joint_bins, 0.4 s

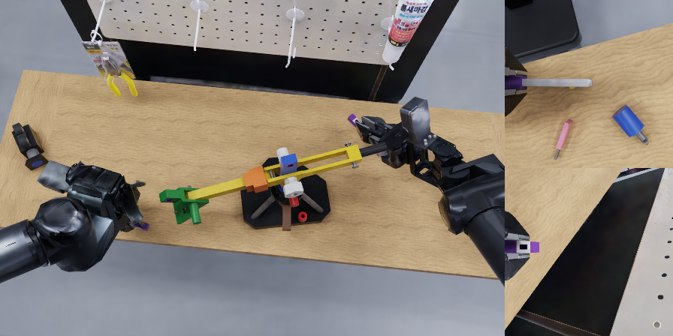R joints -61 -42 82 -59 -63 3 25, 632 -194 187, 59 64 -50, 72 -69 -3, 13. L joints -48 62 -72 -118 163 -41 74, 379 268 177, -2 -3 -100, 97 -24 -1, 13. Camera 136 -7 1164, 36 4 -93, 11 -99 0

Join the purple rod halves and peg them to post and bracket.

128 128 128 128 128 128 128 0 128 128 128 127 128 127 128 0
